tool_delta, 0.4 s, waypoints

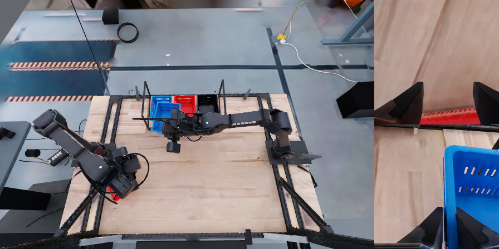R -107 719 313, -75 64 19, 9 -19 98, 6. L -249 788 168, 21 93 30, 37 21 -90, 34. Camera 916, -1 90 44, 100 1 0

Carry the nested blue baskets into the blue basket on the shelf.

R508587549507502494494 L434577481506501482501
